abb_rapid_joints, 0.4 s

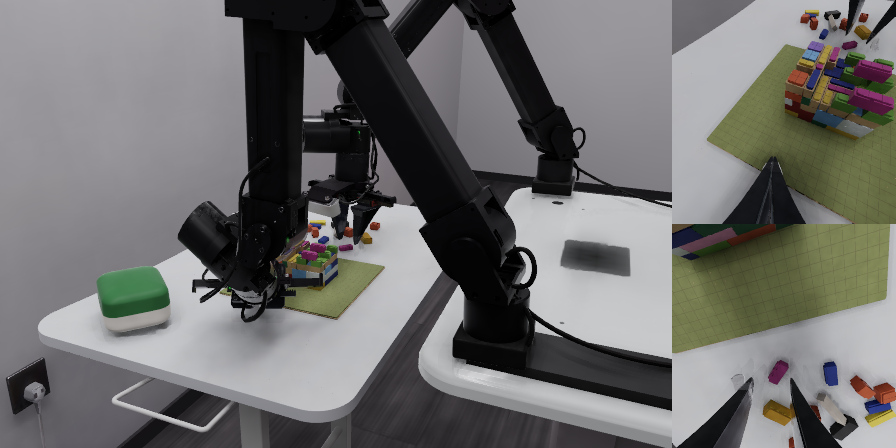R joints 36 121 73 -38 -1 -40, 311 -80 30, 2 6 -100, 97 -26 1, 33. L joints -3 122 39 31 46 47, 346 155 16, 34 -75 -57, -91 -42 0, 0. Camera -72 841 409, 38 -86 -34, -91 -40 0
T_ROB_R: MoveAbsJ [36.1,121.0,73.5,-38.0,-0.9,-39.9], vmax, fine, tool0;
T_ROB_R: g_MoveTo 32.6;
T_ROB_L: MoveAbsJ [-3.0,122.5,38.6,30.5,46.4,47.1], vmax, fine, tool0;
T_ROB_L: g_MoveTo 0.0;

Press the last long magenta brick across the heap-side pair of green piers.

T_ROB_R: MoveAbsJ [35.5,122.2,77.5,-43.2,-3.6,-85.8], vmax, fine, tool0;
T_ROB_R: g_MoveTo 33.4;
